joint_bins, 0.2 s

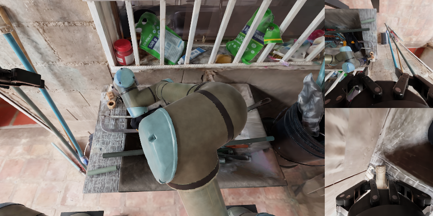R joints 118 -46 89 -165 -85 -86, 637 219 31, 42 32 -85, -78 -36 -51, 32. L joints 72 -126 113 -104 -83 -15, 376 352 414, 47 -1 -88, 1 100 -1, 88. Camera 80 -1 757, 53 -3 -85, -3 -100 1

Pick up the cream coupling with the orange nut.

128 128 128 128 128 128 1 128 128 128 128 128 128 255
